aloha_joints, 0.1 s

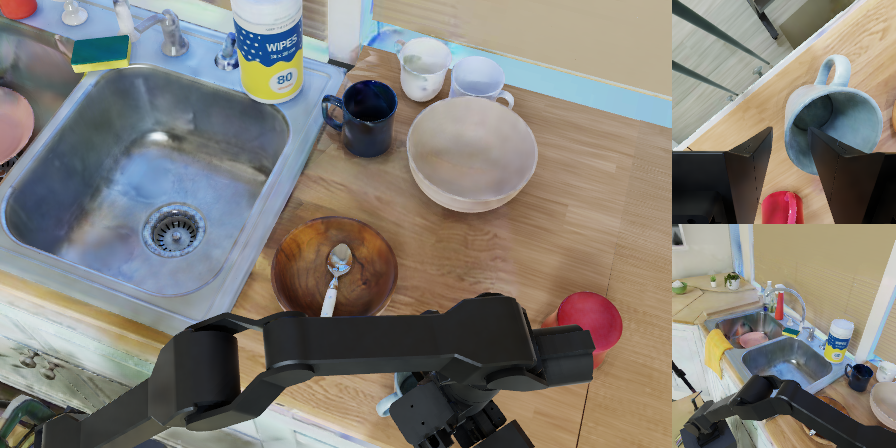R joints -61 132 117 -76 -3 156, 221 -386 93, 3 4 -100, 61 79 6, 32. Camera -33 -339 898, 47 18 -86, 36 -93 0
[-1.073, 2.310, 2.046, -1.332, -0.050, 2.726, 0.37]

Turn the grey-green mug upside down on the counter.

[-1.091, 2.081, 1.763, -1.134, -0.104, 2.750, 0.46]
